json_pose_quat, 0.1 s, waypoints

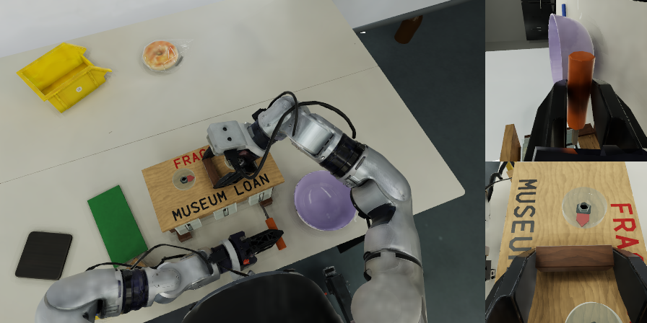R 315 -18 154, -5 80 -60, 100 5 -1, 56. L 181 -98 63, 8 -97 -25, -2 25 -97, 17. Camera 82 8 688, 40 -14 -91, -34 -94 0
{"right": {"position": [0.315, -0.018, 0.154], "rotation": [0.326, -0.617, -0.648, -0.305], "gripper": 0.056}, "left": {"position": [0.181, -0.098, 0.063], "rotation": [0.026, -0.030, 0.790, -0.612], "gripper": 0.017}}

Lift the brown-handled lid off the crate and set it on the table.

{"right": {"position": [0.316, -0.016, 0.186], "rotation": [0.336, -0.607, -0.648, -0.314], "gripper": 0.015}, "left": {"position": [0.181, -0.097, 0.062], "rotation": [0.024, -0.031, 0.789, -0.613], "gripper": 0.000}}
